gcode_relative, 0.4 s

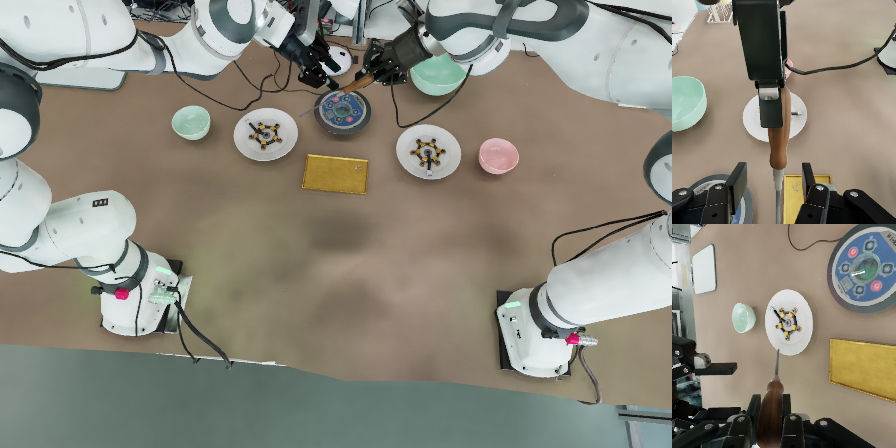R 452 -22 355, -2 71 -70, 1 -70 -71, 22. L 447 47 359, 2 -71 -70, -100 0 -3, 49. Camera -230 -12 1044, 40 3 -92, 9 -100 1

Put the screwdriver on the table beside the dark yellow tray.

T1 G91 G1 X0.5 Y-0.7 Z0.3 A0.0 B0.0 C0.0 S0.1
T2 G91 G1 X-1.4 Y-12.0 Z-12.5 A0.8 B-0.5 C0.2 S48.1
